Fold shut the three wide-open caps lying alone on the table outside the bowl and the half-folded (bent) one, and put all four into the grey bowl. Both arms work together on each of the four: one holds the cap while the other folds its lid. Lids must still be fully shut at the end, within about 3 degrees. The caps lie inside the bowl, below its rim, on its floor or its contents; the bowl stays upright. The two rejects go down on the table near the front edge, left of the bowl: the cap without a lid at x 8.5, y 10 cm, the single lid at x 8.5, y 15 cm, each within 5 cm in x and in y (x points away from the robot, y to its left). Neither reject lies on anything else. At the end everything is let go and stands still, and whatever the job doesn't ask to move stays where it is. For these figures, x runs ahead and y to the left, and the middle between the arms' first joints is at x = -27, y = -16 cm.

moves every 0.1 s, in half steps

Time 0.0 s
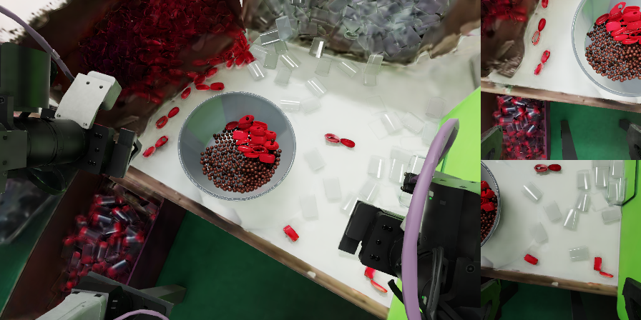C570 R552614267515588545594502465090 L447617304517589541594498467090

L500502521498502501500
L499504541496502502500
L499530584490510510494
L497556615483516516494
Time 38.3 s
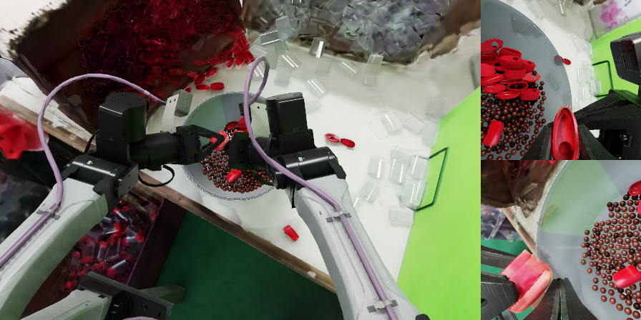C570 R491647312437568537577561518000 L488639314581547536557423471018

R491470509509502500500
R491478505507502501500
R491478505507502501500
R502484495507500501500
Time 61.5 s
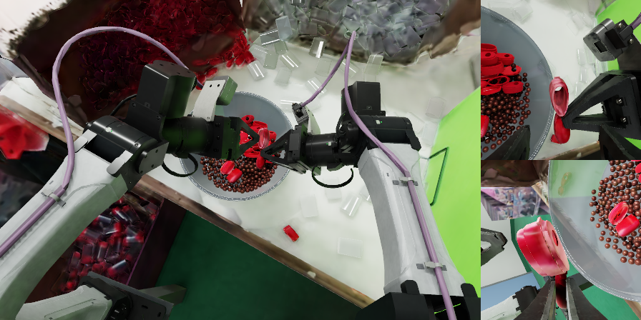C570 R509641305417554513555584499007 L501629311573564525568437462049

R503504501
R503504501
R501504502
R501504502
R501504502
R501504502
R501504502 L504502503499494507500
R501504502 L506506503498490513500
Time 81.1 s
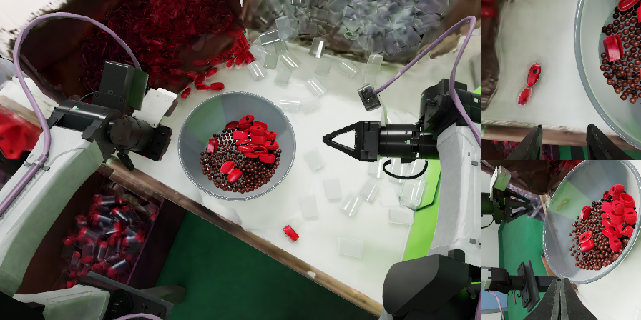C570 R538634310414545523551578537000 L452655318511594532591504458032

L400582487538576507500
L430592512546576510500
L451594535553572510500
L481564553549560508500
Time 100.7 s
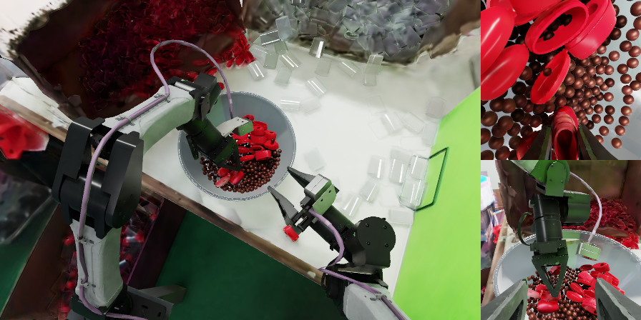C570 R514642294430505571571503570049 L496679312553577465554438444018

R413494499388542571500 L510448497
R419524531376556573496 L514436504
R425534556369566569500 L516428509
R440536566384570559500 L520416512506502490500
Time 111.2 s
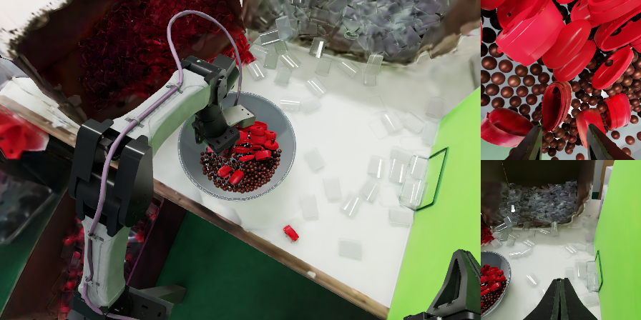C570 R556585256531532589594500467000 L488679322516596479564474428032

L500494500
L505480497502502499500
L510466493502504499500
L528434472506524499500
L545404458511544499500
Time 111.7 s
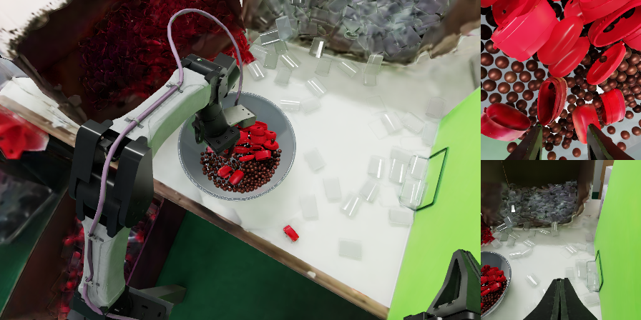C570 R556585256531532589594500467000 L489676321514596478562474426032

L572380430520574499500
L585372412522594499500
L589388391522606502505
L588406383520612503505
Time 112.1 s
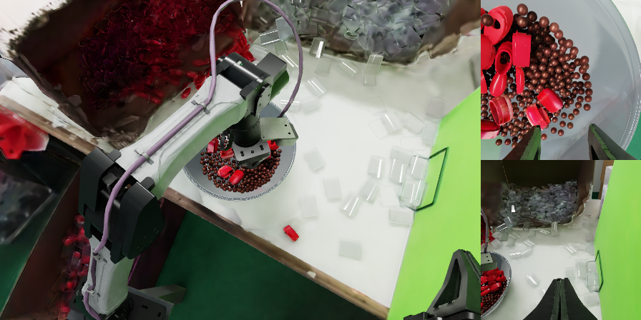C570 R556585256531532589594500467000 L506658307508598485521483404035

L585444378519612506500
L585468378519612506500
L578512386521612505500
L574546397523612501500
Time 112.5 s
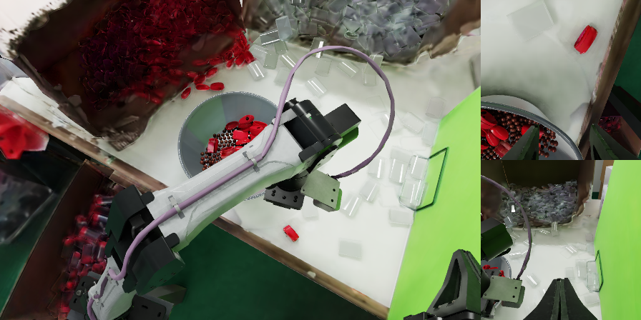C570 R556585256531532589594500467000 L521655285499600491465491407036

L554590422521600500500
L542616443520590496500
L535598472518564491505
L534570496515540485505
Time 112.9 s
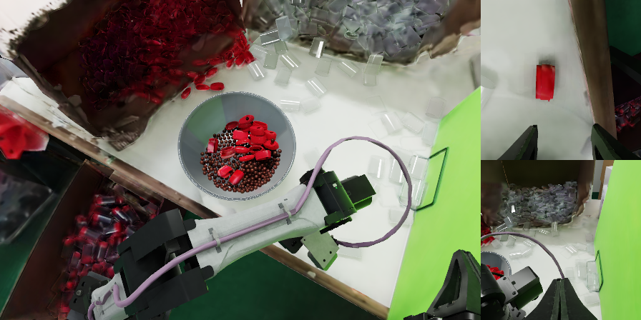C570 R556585255531532589594500467000 L524674272491599496431491429039

L535528511514522484500
L529508512510514485500
L518498509507508492500
L509496504506506494500
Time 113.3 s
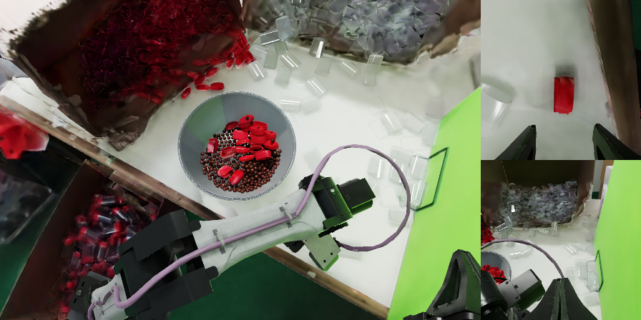C570 R556585256531532589594500467000 L527677274496600500427497432041

L505496502503506496500
L504496500503506496500
L502496499
L502496499
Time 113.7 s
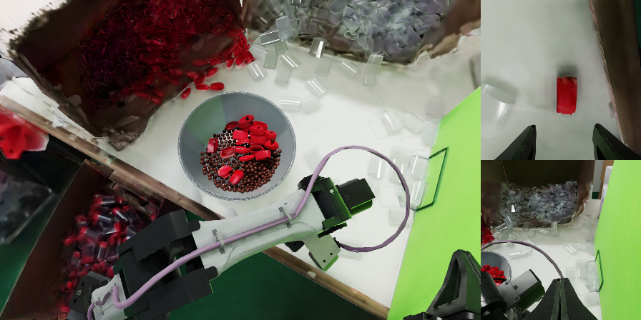C570 R556585256531532589594500467000 L527677274497600501426499433041

L502494499
L502496499
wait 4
L503504496
L505510493
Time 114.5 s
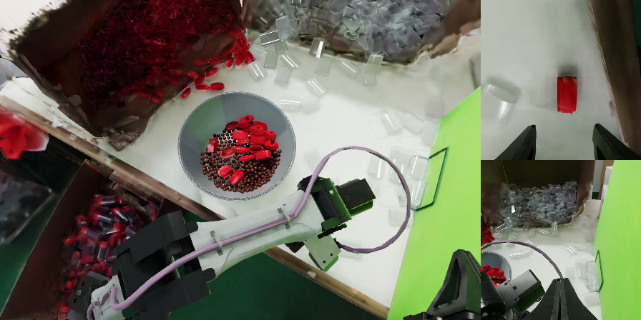C570 R556585256531532589594500467000 L527676274498600502425500434041

L506524490500502500500
L506538490
L502544495
L503546501
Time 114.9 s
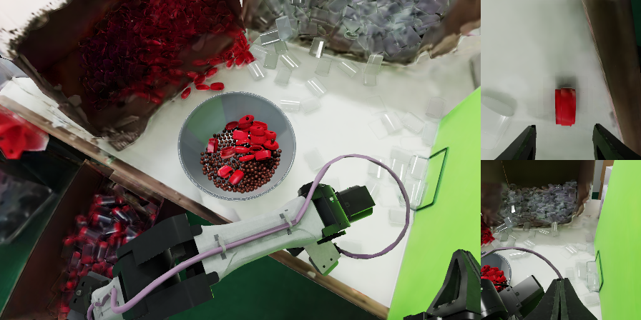C570 R556585256531532589594500467000 L528679273499600502424501435041

L501546502
L501550502
L498548501
L498546501498498505500
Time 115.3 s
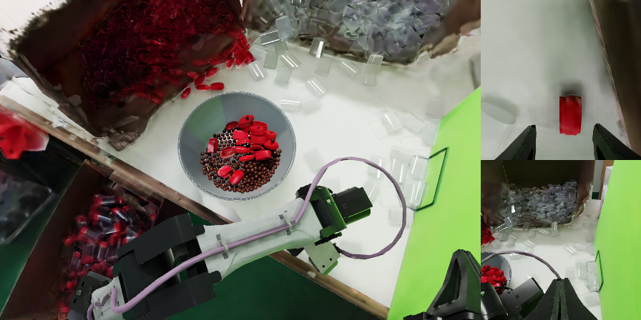C570 R556585256531532589594500467000 L529681273501600503424503435041

L496542500498498508500
L493540499498498508500
L492538498496498509500
L492534498498498508500
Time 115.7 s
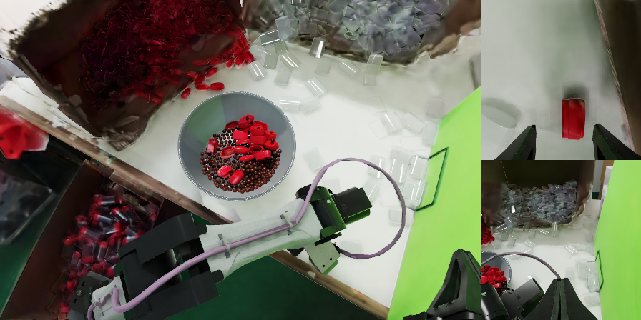C570 R556585256531532589594500467000 L529682273501600503424503435041

L492534498496498509500
L492534498496498509500
L492530498497498506500
L496516500
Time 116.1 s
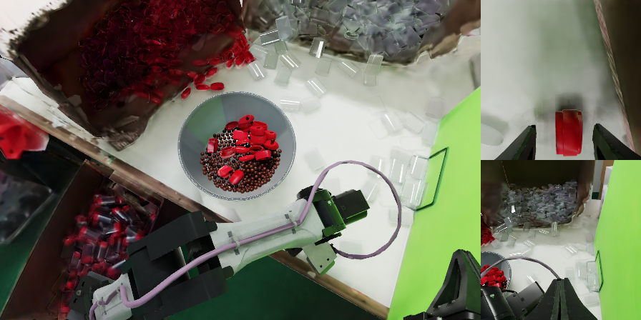C570 R556585256531532589594500467000 L528686273497600502424499435041

hold
hold
hold
hold
L499498498500500500494
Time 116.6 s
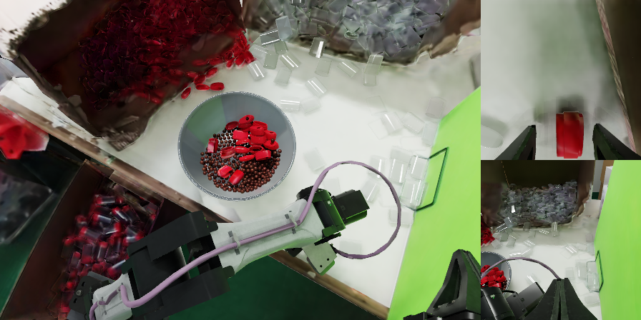C570 R556585256531532589594500467000 L528687273498600502424500435040

L499498498500500500494
L499498498500500500489
L500498500500500500489
L500498500500500500489
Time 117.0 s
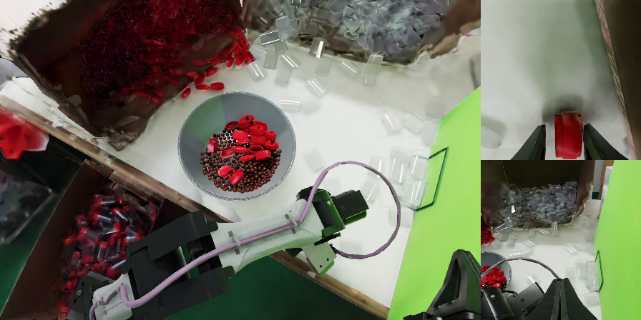C570 R556585256531532589594500467000 L528687273498600502424499435025

L500498500500500500489
L500498500500500500489
L500498500500500500490
L500498500500500500492
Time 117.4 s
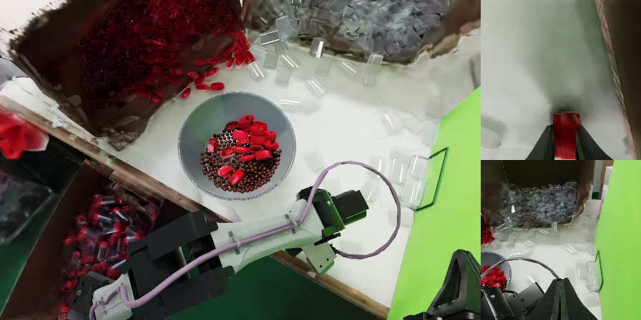C570 R556585256531532589594500467000 L528687273498600502424499435014

L500498500500500500493
L500498500500500500495
L500498500500500500495
L500498500500500500504
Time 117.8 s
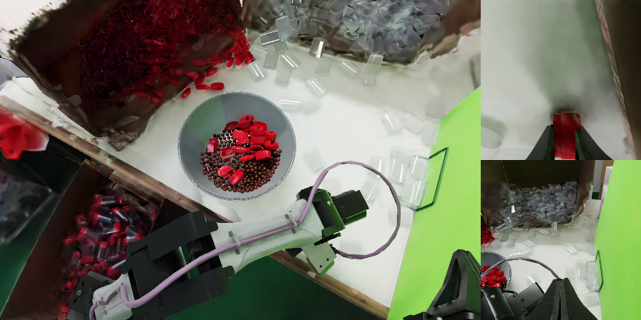C570 R556585256531532589594500467000 L528687273498600502424499435013

hold
hold
hold
L497484499500492500500
L494472501499486498500
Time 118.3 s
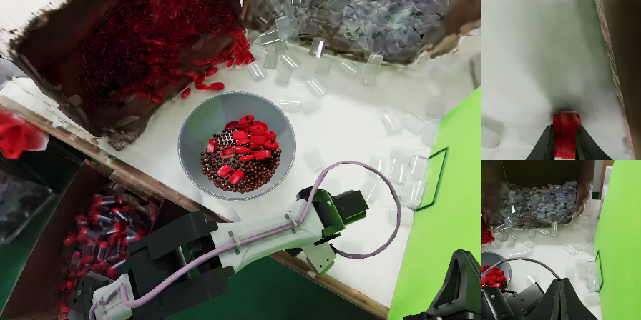C570 R556585256531532589594500467000 L528687273497600502425499434014

L485442501500462496500
L480412501502440490500
L464388505504412486500
L447384508503390485500
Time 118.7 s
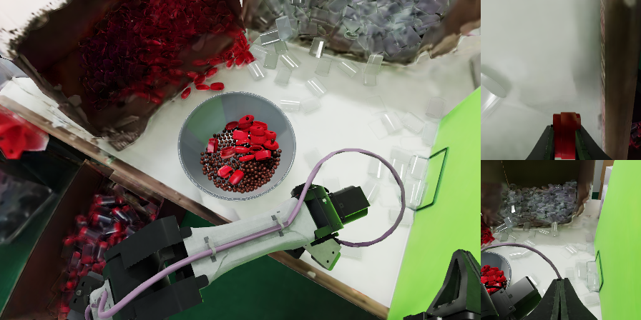C570 R556585256531532589594500467000 L525675272501600503447503416013

L424400511500376487500
L414416512497370486500
L404430515497368486500
L403438518496366484500
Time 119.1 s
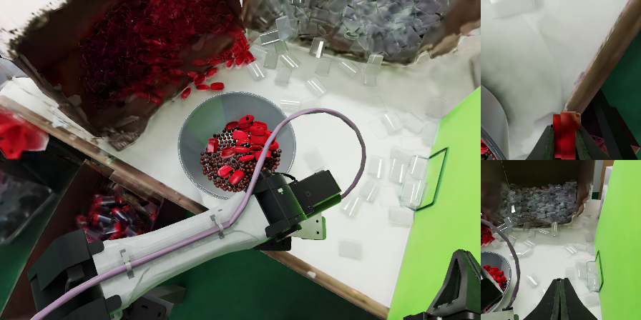C570 R556585256531532589594500467000 L512661274506600506506505400013

L400448521497366481500
L399458527497366481500
L396468530498366479500
L396474535498368479500
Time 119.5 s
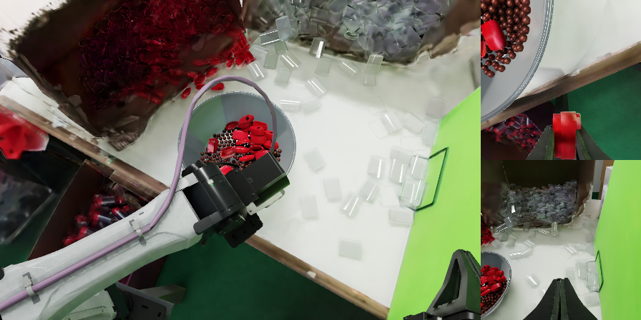C570 R556585256531532589594500467000 L495654278509599509566501425013

L398484538499368476500
L402490545498370474500
L404500549499372473500
L406504554498372471500
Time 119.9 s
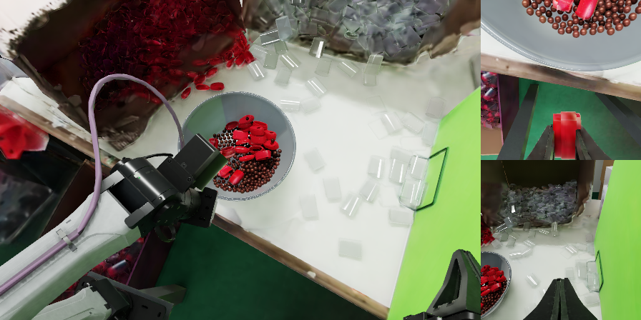C570 R556585256531532589594500467000 L476654284511598514598491483014

L414510559502374470500
L417516565501376468500
L424524570503378467500
L428530577505380466500
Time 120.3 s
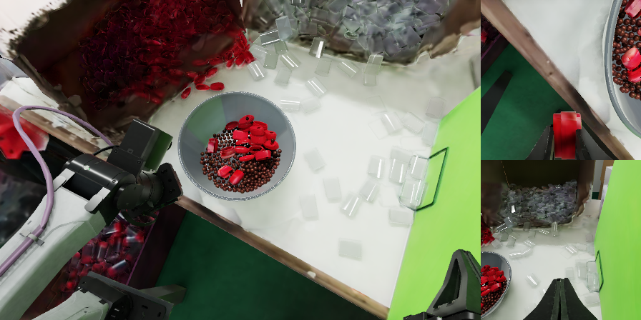C570 R556585256531532590594500467000 L459658292512597519586480547014

L439540582506382465500
L447546587508384464500
L463554588509392466500
L473556587510398468500
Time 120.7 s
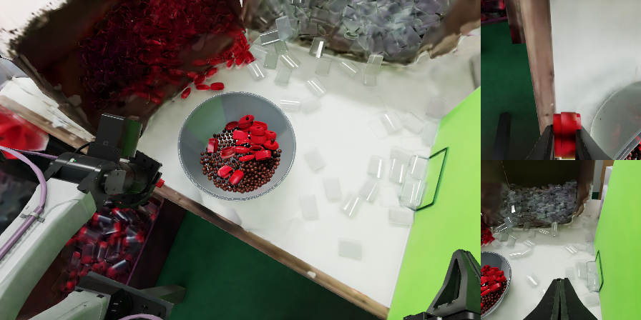C570 R556585256531532590594500467000 L449666302512596526543472586014

L487552582511408469500
L494548578514414470500
L504546571514424475500
L507546564513432477500
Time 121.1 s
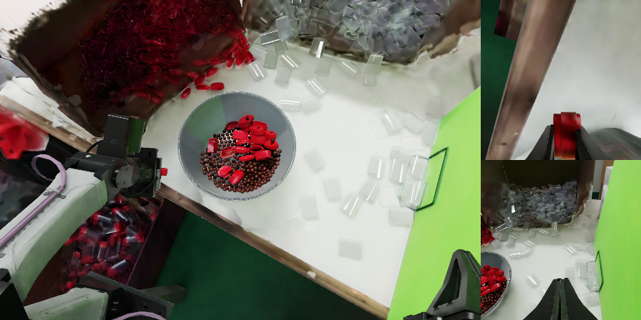C570 R556585256531532590594500467000 L449676309513594531501468595014

L509540556512448484500
L508536550512462489500
L505528538511476494500
L500522530511486499500
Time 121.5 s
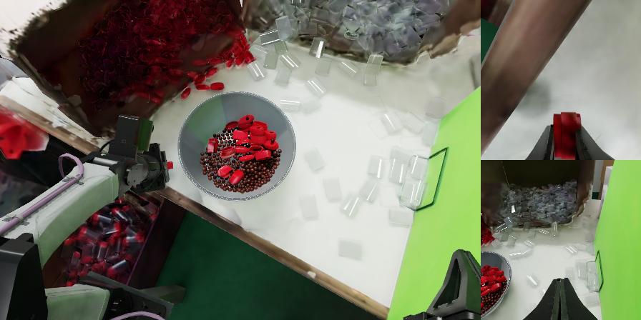C570 R556585256531532590594500467000 L450682314513593535482468593014

L498520522508492502500
L496520518508496502500
L497520515506498503500
L496518514505498504500
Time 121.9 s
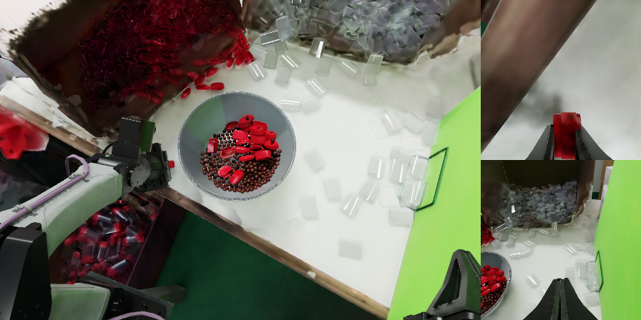C570 R556585256531532590594500467000 L450684315513592536480466592014

L495512512505498504514
L497508511505498504500
L496504509505498504496
L495504507505498504489
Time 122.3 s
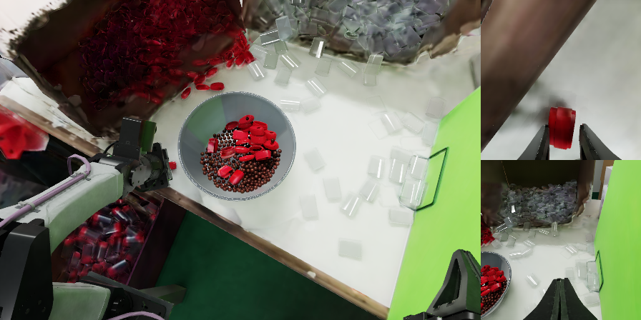C570 R556585256531532590594500467000 L450685316513592537480466592018

L495504507505500504493
L495506507505500504500
L496506505
L497504504
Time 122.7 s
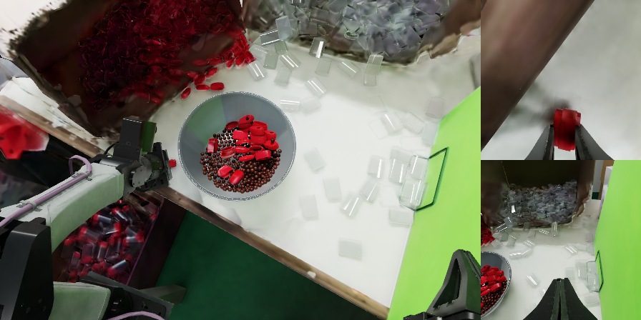C570 R556585256531532590594500467000 L450685317512592538479464591014

L498502501501500502518
L498502501500500500518
L500502500500500500510
hold
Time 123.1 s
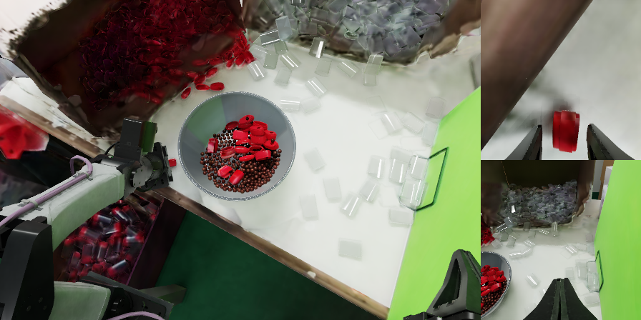C570 R556585256531532590594500467000 L450685317511592539480464591032

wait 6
L494488501499504503500
L489476501499508503500
L479458511500528509500
L473436526505548513500
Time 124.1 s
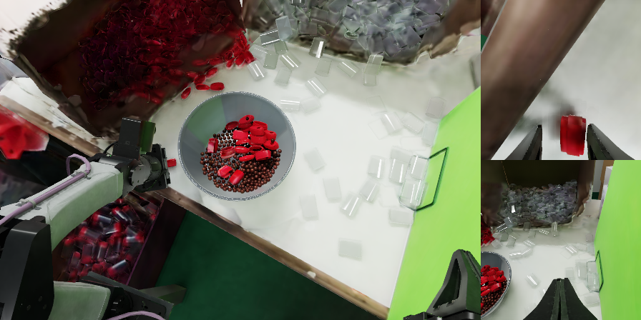C570 R556585256531532590594500467000 L448685316510593536487466593032

L472420553510574519500
L477416564511594526500
L489430578508614532500
L498450582505624538500
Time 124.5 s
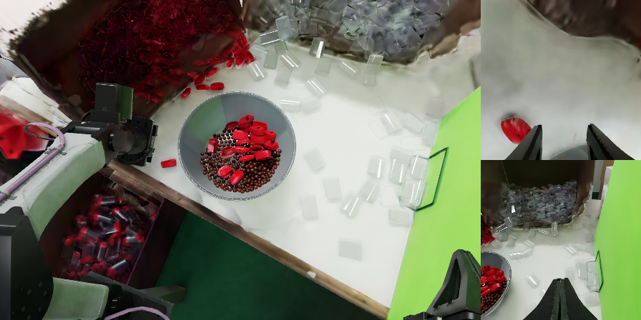C570 R556585256531532590594500467000 L444672330513592538529460587032

L509470586499632541500
L518478585500636543500
L526484588502638542505
L532492585504638541505
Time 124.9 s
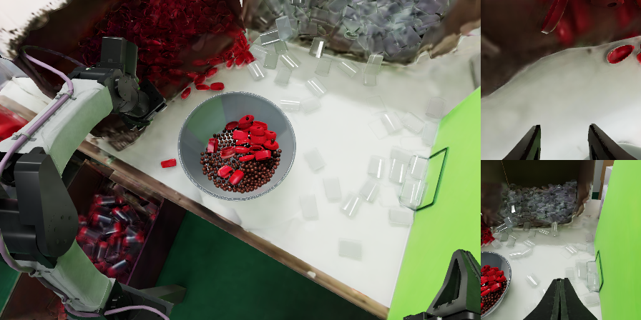C570 R556585256531532590594500467000 L446670348514594530581472551035

L538502580502636542500
L548510577502636542500
L547522568501628540500
L543530559502618538500
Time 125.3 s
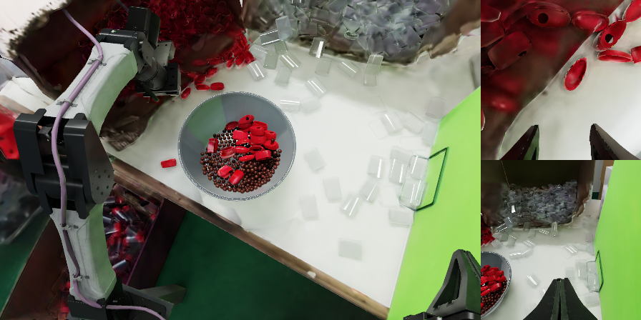C570 R556585256531532590594500467000 L455673364513596524599489490036

L529534537500590530500
L518532522498564522500
L507516505498538513500
L502500504499520507500
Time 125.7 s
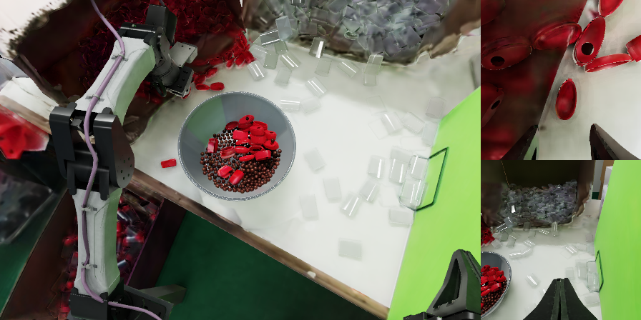C570 R556585256531532590594500467000 L458679368510598519592499461036

L501492502500510504500
L503488505503506501500
L503492505
L504494503
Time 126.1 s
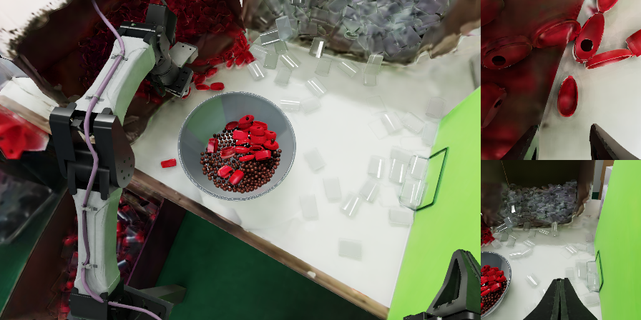C570 R556585256531532590594500467000 L458678368509598519591500458036

L504494503
L504494503
L504496503
hold
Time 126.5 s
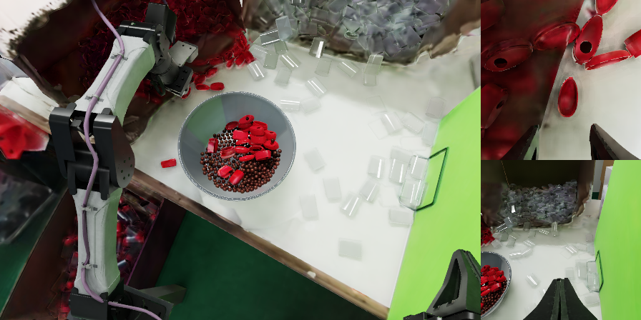C570 R556585256531532590594500467000 L458678368509598520590500457036

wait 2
L503506501499504498500
L505512502499506498500
L507524501497512499494
L507536501497514499494
L507536501498514501492
